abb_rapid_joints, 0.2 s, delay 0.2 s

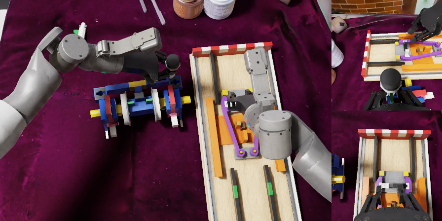R joints 40 46 -57 -106 99 41 -55, 503 -146 127, 60 13 -79, 21 -98 0, 29. L joints -70 33 86 -62 -53 7 -48, 552 24 160, 17 -82 -54, -98 -19 -2, 18. Camera 126 13 1113, 32 2 -95, 6 -100 0
T_ROB_R: MoveAbsJ [40.4,46.1,-57.0,-106.1,99.0,40.8,-55.2], vmax, fine, tool0;
T_ROB_R: g_MoveTo 29.4;
T_ROB_L: MoveAbsJ [-69.9,33.1,85.9,-62.3,-53.2,7.3,-48.2], vmax, fine, tool0;
T_ROB_L: g_MoveTo 17.8;

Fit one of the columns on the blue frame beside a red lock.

T_ROB_R: g_MoveTo 30.0;
T_ROB_L: MoveAbsJ [-67.7,32.3,85.4,-61.2,-54.1,5.3,-47.2], vmax, fine, tool0;
T_ROB_L: g_MoveTo 0.0;
